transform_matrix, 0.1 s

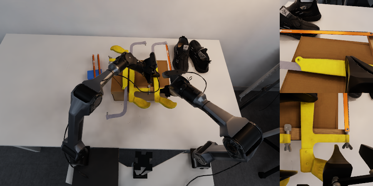R 287 -165 168, 39 -13 -91, 3 -99 16, 46. L 394 -87 148, 9 -75 -66, -99 -12 0, 0. Camera -105 16 886, 46 -1 -89, 2 -100 2
right matrix: 0.920 0.035 0.390 0.287 0.094 -0.987 -0.133 -0.165 0.380 0.159 -0.911 0.168; gripper: 0.046
left matrix: 0.079 -0.993 0.088 0.394 -0.653 -0.118 -0.748 -0.087 0.753 0.002 -0.658 0.148; gripper: 0.000

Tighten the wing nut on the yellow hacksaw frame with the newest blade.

right matrix: 0.921 0.030 0.387 0.285 0.089 -0.987 -0.136 -0.160 0.378 0.160 -0.912 0.165; gripper: 0.039
left matrix: 0.079 -0.993 0.087 0.394 -0.654 -0.118 -0.747 -0.087 0.752 0.002 -0.659 0.148
